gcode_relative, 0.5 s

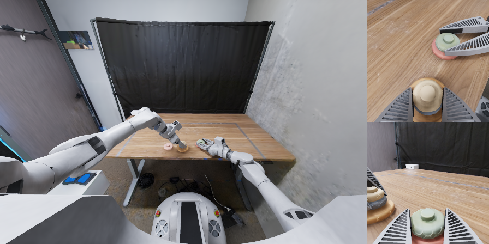R 420 -106 35, 75 63 -20, 64 -77 0, 64. L 384 36 41, 34 -47 -81, -82 -57 0, 55. Base. Camera -235 26 588, 87 1 -49, 0 -100 -1

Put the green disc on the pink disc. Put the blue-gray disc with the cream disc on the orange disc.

T1 G91 G1 X-0.4 Y-0.1 Z0.1 A0.0 B0.0 C0.0 S49.1
T2 G91 G1 X-1.2 Y0.7 Z-5.9 A0.2 B0.2 C0.0 S41.9
